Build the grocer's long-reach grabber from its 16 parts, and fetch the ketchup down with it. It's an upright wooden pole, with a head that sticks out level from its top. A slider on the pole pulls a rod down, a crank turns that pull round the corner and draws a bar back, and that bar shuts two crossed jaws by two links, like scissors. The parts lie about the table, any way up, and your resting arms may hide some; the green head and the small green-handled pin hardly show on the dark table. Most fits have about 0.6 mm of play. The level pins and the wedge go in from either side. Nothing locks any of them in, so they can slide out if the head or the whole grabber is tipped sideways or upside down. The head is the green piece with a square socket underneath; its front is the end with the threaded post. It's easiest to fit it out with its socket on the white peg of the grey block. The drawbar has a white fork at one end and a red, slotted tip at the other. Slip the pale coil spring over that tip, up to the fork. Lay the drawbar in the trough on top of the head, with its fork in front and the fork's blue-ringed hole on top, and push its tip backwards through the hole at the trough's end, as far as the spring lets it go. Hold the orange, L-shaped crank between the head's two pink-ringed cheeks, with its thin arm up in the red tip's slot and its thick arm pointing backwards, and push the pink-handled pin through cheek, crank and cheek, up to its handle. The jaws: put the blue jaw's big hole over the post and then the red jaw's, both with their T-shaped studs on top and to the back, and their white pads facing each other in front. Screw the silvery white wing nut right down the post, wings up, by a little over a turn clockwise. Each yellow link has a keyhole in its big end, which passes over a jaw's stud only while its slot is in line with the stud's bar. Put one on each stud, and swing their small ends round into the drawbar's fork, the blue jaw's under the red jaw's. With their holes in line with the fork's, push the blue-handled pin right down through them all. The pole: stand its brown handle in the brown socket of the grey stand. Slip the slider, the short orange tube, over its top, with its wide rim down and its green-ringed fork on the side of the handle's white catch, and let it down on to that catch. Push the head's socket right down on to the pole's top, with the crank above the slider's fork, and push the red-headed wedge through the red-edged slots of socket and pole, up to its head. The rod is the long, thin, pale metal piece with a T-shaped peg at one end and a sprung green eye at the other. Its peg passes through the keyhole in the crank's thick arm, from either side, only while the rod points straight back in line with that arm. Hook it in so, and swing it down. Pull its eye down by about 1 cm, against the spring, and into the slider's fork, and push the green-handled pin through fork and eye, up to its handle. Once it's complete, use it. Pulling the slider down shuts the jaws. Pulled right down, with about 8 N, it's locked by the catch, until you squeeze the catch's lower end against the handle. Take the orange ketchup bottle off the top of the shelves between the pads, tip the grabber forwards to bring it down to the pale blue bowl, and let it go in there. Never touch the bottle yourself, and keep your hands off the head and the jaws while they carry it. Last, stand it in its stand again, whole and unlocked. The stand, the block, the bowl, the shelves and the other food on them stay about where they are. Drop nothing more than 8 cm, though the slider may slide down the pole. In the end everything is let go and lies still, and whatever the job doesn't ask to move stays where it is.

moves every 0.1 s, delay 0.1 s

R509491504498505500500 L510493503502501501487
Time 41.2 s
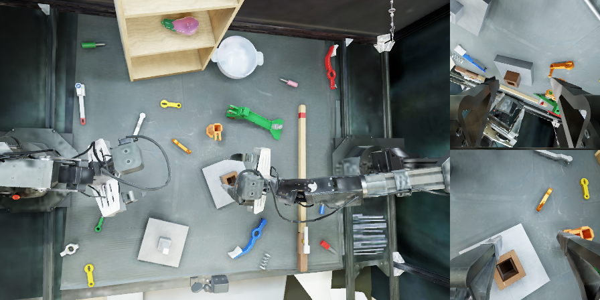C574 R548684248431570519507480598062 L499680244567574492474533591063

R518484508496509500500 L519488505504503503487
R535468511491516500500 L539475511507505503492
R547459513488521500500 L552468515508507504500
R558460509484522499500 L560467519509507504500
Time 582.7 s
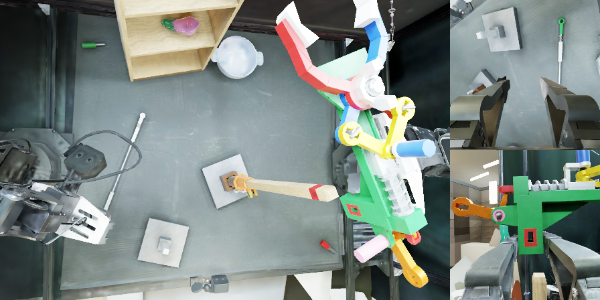C574 R558572238422449464460496591026 L480661226538591483417541538036

R492507506498501497490
R491508506498501497490
R492507506498502498490
R492507506498502498490
R492506507498501498490
R492507506498501497490
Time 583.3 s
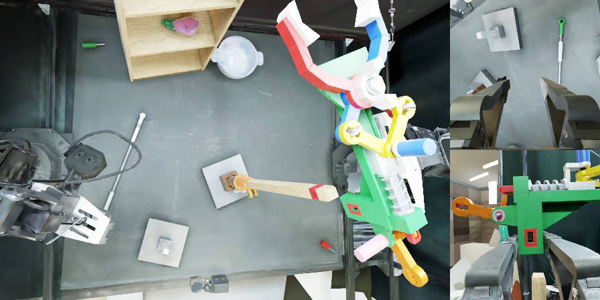C574 R558572239422449464460496592026 L480661226538591483417541538036

R492507505498501498490
R492506506498501498490
R492507506498501498490
R492507505
R492507506498501498490
R492507505498501497490
R492507506498501497490
R492507506498501498490
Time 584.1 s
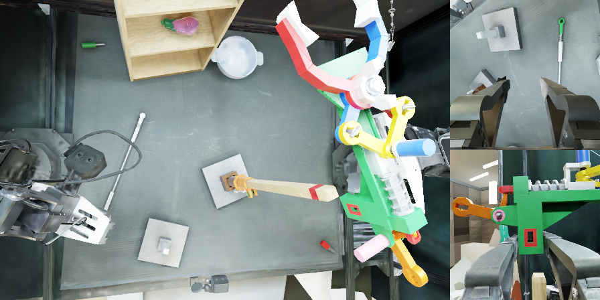C574 R558572239422449464460497592026 L480661226538591483417541538036

R492506505
R492506505
R492507506499501498490
R492507506
R489510508498502497490
R485512511497503496490
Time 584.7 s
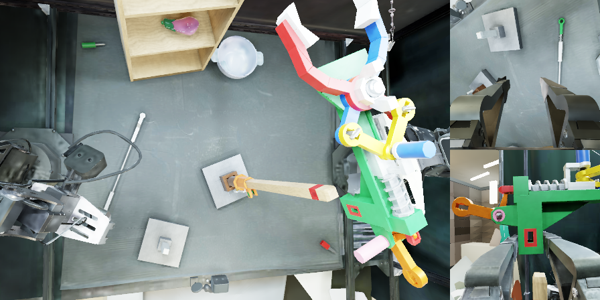C574 R558572238422449464460496591026 L480661226538591483417541538036

R485513511497503496490
R486512509498502496490
R488511508498501496490
R488511508498501496490
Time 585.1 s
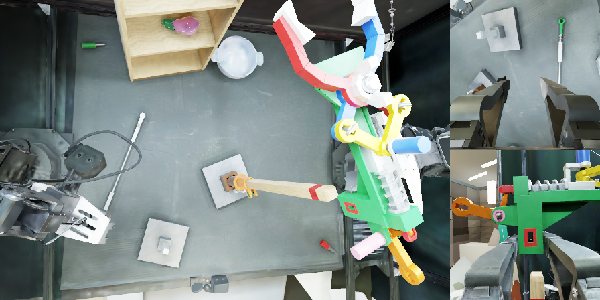C574 R557572239422449465460497592026 L480661226538591483417541538036

R488510508498502497490
R488510508498502497490
R488510508498502497490
R488510508498501497490
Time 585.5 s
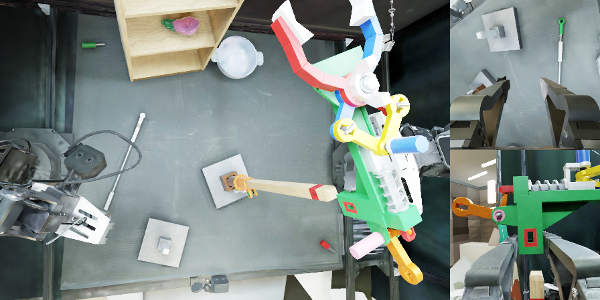C574 R557572239421449465461497592026 L480661226538591483417541538036

R488510508498501497490
R489509507498501497490
R489509507498502497490
R490508507498502497490
R490508508498501497490
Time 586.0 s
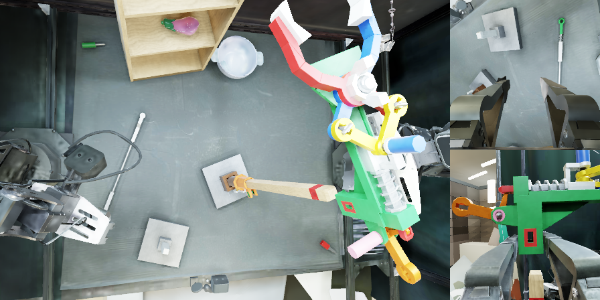C574 R557573239421450465461497592026 L480661226538591483417541538036

R490508507498501497490
R490508507498501498490
R490508507498501498490
R490508507498501498490
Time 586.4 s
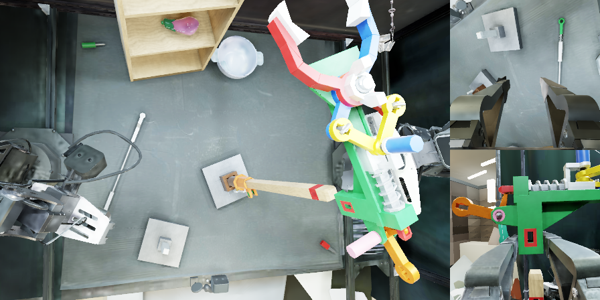C574 R557573239421450465460498592026 L480661226538591483417541538036

R490508507498502497490
R490508507498502497490
R489509508498502497490
R491507506498501498490
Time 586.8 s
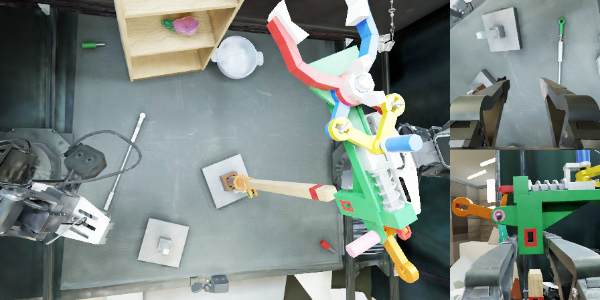C574 R557573239421450465461498592026 L480661226538591483417541538036

R491507506
R491509507498501498490
R490511507498502498490
R490515508498502497490
R490517508498502497490
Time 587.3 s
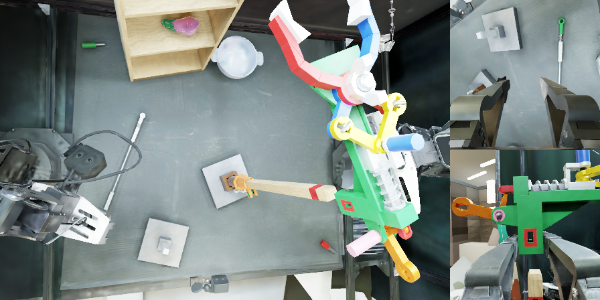C574 R557573240421450465461498592026 L480661226538591483417541538036

R490518508498502497490
R490517509498503497490
R490516508498502497490
R490515508498502497490
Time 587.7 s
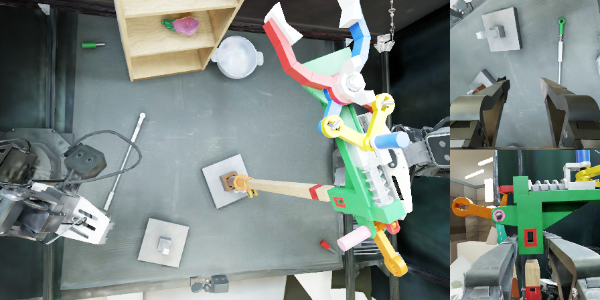C574 R557576240420450466462498593026 L480661226538591483417541538036

R491513507498502497490
R491510507498502497490
R492509506498501498490
R491509506498501498490
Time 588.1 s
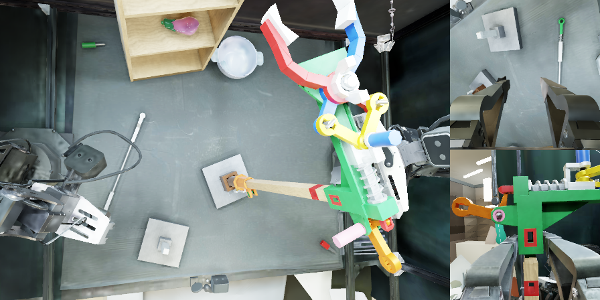C574 R556577241420451467463499593026 L480661226538591483417541538036

R492508506
R491509506499501497490
R491509506499501497490
R491509507498501497490
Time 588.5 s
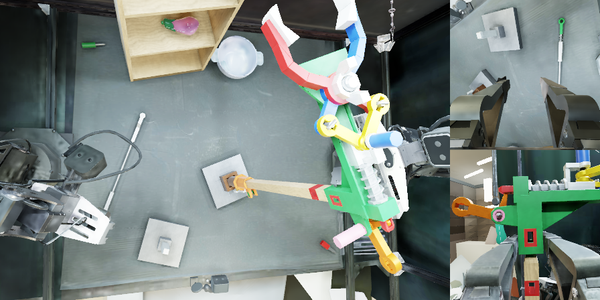C574 R556577240420450467463498593026 L480661226538591483417541538036

R491508507498502498490
R491508507498502498490
R491509507498502497490
R491510506498501497490
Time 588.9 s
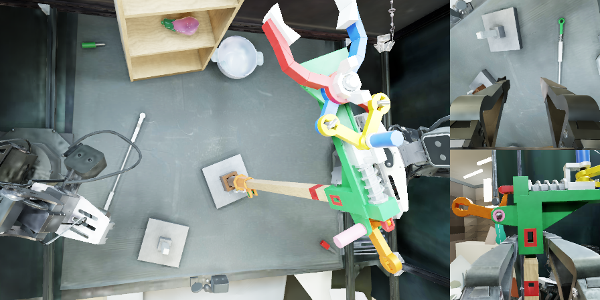C574 R556577241420450467463498593026 L480661226538591483417541538036

R491510506498501497490
R492509506498501497490
R492508506498501497490
R491509506498501497490
R491509506499501498490
R491509506498501497490
R492508506498501497490
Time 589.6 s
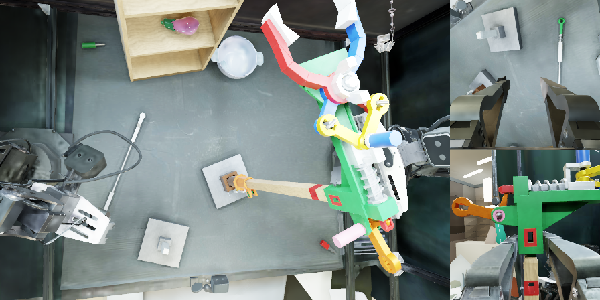C574 R556577241420450467463498593026 L480661226538591483417541538036

R491509506498501497490
R491508506498501498490
R492508506498501498490
R492510506498501498490
R492512506498501497490
R492514506498501497490
R492516506499501498490
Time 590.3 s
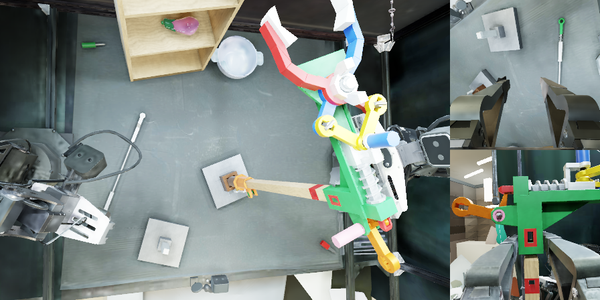C574 R556578240420451467462499593026 L480661226538591483417541538036

R492518506
R492521507498502498490
R491524508498502497490
R490526508498502497490
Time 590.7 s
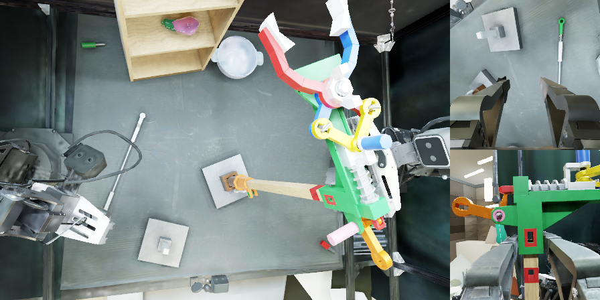C574 R557581240420450467463498593026 L480661226538591483417541538036

R490526506498501497490
R490526506498501497490
R490527507498501497490
R490526506498501497490
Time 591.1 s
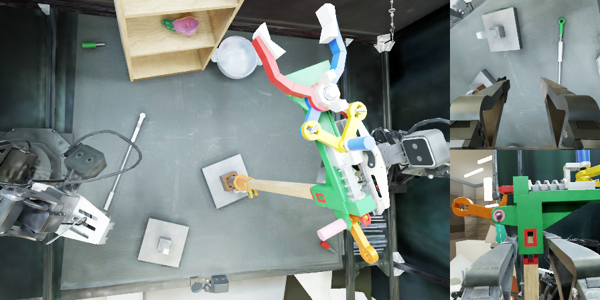C574 R557587240420450467463498593026 L480661226538591483417541538036

R491523506498501497490
R490522506498501496490
R490519506498501496490
R491514507498502497490
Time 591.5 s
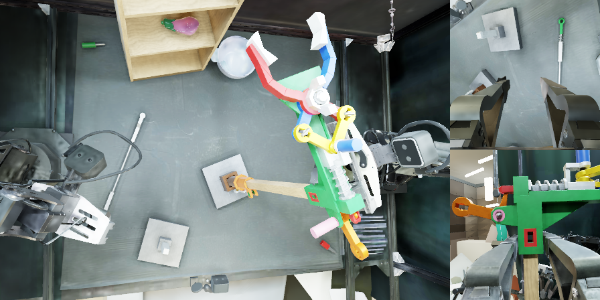C574 R557590240420450466462498593026 L480661226538591483417541538036

R490513507498502497490
R491511506498501497490
R491511506498501497490
R491511506498501497490
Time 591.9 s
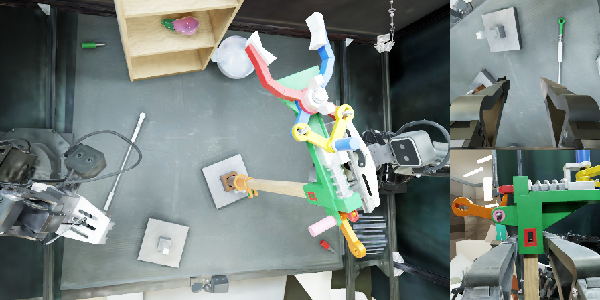C574 R557591241420450467463498593026 L480661226538591483417541538036

R491511505498501497490
R491511505498501497490
R490512506498501497490
R491512505499501497490
R491511505499501497490
R490512505499501497490
R490511506498501497490
R491510506499501497518
R491509506499502496518
